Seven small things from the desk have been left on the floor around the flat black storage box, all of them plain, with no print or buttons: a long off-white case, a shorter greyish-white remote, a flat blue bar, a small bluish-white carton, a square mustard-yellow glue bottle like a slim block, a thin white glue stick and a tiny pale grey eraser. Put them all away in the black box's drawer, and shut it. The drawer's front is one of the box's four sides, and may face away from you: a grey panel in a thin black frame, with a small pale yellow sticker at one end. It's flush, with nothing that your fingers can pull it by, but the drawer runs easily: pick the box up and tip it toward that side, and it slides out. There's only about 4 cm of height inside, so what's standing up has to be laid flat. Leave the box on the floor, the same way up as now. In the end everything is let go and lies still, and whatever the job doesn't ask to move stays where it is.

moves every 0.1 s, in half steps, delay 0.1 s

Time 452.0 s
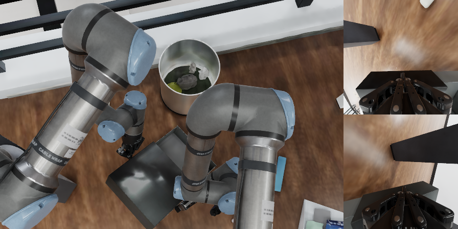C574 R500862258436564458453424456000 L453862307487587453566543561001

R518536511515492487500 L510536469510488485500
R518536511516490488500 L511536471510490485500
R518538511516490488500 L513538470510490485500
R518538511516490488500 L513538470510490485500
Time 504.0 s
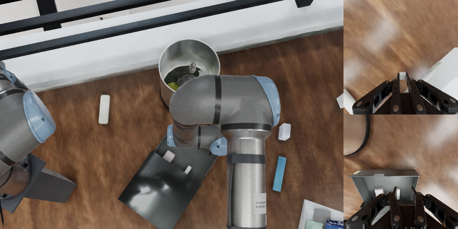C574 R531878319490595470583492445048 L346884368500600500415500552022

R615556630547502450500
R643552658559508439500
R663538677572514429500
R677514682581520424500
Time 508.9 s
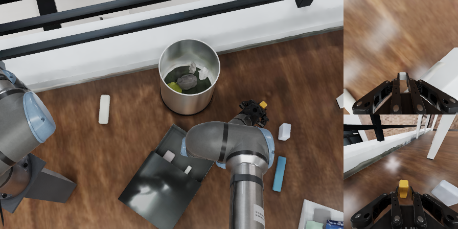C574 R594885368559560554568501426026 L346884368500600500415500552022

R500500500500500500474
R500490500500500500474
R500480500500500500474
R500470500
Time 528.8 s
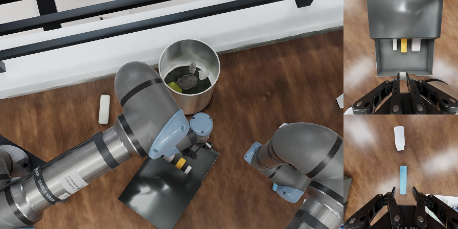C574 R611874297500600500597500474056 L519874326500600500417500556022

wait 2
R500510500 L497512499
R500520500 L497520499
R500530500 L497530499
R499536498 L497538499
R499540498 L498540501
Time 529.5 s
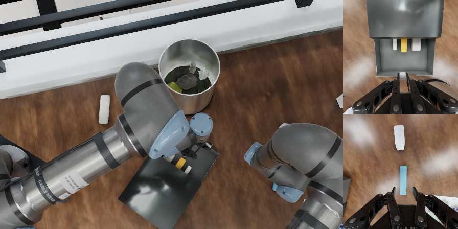C574 R611876297500600500597500474056 L519875326500600500417500556022

R499540498 L498542501
R499542498 L498542501
R499542498 L498544501
R499542498 L498544501
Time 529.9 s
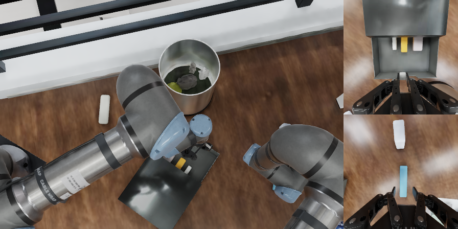C574 R611880297500600500597500474056 L520879326500600500417500556022

R499542498 L497544499
R501542497 L497544499
R501542497 L497542499
R501542497 L498542501
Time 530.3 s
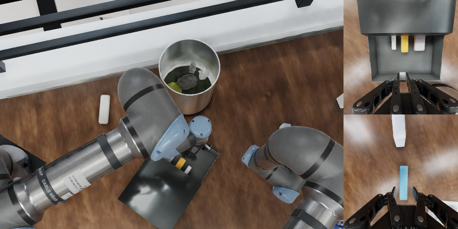C574 R611886297500600500597500474056 L520885326500600500417500556022

R501542497 L498542501
R501542497 L498544501
R499542498 L496544500
R499542498 L496544500
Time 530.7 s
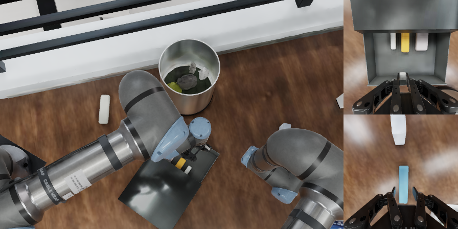C574 R611890297500600500597500474056 L520889326500600500417500556022

R499542498 L496542500
R499538498 L497538499
R499534498 L497536499
R499530498 L497530499
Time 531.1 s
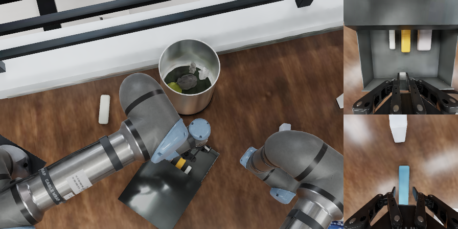C574 R611895297500600500597500474056 L520894326500600500417500556022

R499528498 L497524499
R499524498 L496516498498500501514
R499522498 L496510498498500501511
R499518498 L496508498498500501511
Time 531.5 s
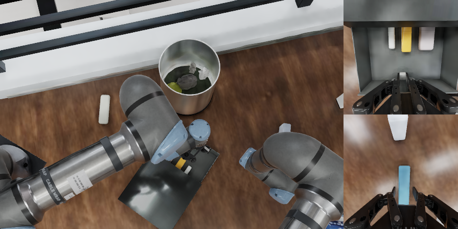C574 R611898297500600500597500474056 L520896327500600500417500556022

R499514498 L496506498500500500511
R499508498 L496494500500500500511
R499506498 L497484499
R499502498500500500460 L497472499
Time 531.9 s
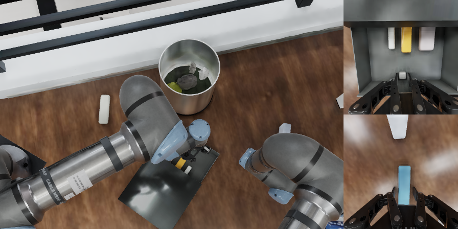C574 R611899297500600500597500474056 L519896326500600500417500556032

R499500498500500500460 L501462502
R499500498500500500460 L502456503
L502456503
R499500498500500500460 L502464503
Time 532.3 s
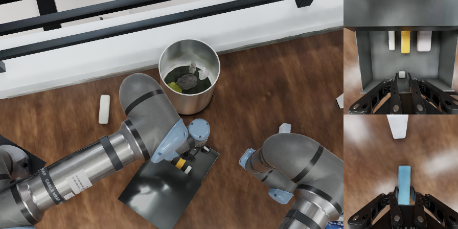C574 R611899297500600500597500474034 L519892326500600500417500556032

R499500498500500500466 L504466502
R499500498500500500466 L503466501
R500500500500500500466 L503468501
R500490500 L503466501
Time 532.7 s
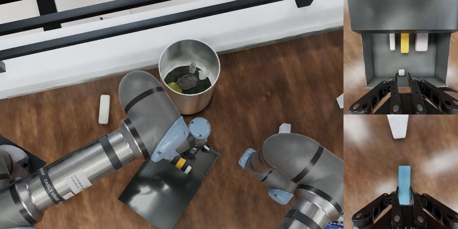C574 R611899297500600500597500474034 L519889326500600500417500556032

R500480500 L503462501
R500470500 L503458501500500500532
R504460502 L503456501500500500532
R505456504 L503454501500500500532
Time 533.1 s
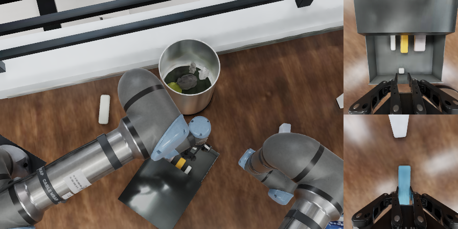C574 R610898296500600500597500474034 L519884326500600500417500556032

R505456504 L501454502500500500532
R506464506 L501464502500500500524
R506474506 L501474502500500500510
R504484507 L501484502
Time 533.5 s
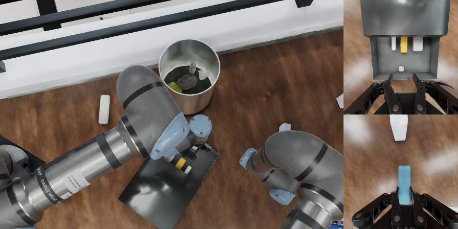C574 R610894296500600500597500474034 L519880326500600500417500556065

R503490505 L501490502
R503494505 L503494501
R503494505 L503496501
R502496503
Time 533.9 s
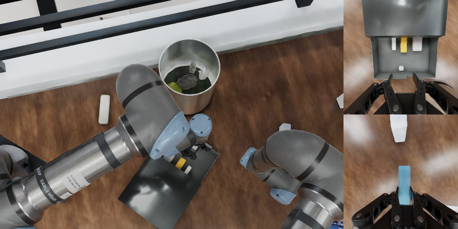C574 R611892296500600500597500474034 L519879326500600500417500556065

hold
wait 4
L490504510
L463510540500494500500
L421518584500486500500
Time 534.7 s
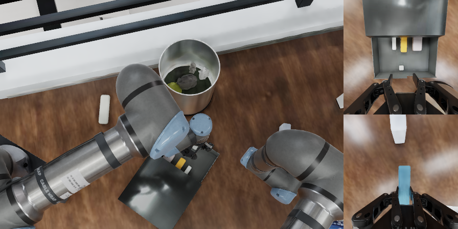C574 R611892297500600500597500474034 L519878327500600500417500556065

L366528629500478500500
L311538665500470500500
L338532636500474500500
L299534644500468500500
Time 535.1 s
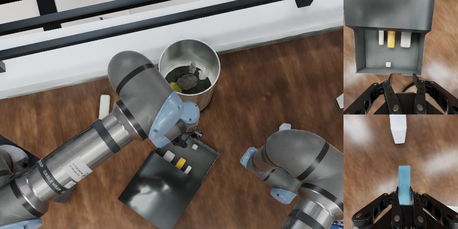C574 R611892297500600500597500474034 L506881341500600500413500549065

L261532643500464500500
L301524611500470500500
L264524607500464500500
L242520592498460501500
